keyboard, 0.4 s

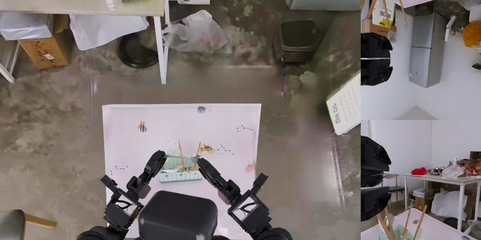R 59 1020 331, -65 11 75, 9 99 -6, 32. L -78 1020 364, 57 -11 82, -16 -99 -2, 2. Camera 1359, -1 90 44, 100 1 0

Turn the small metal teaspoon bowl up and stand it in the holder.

R> a12 f1 w13 x1 L> x2
